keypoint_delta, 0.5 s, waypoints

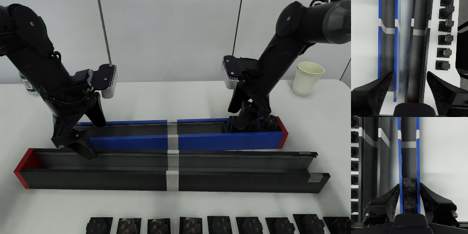R 141 351 420, -35 94 -2, -3 0 100, 49. L -158 331 333, 31 95 1, 3 0 -100, 82. Camera 435, 0 65 76, 100 0 0

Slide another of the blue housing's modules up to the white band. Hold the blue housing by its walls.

R500499500501501504501500495 L488525573496501502496503493
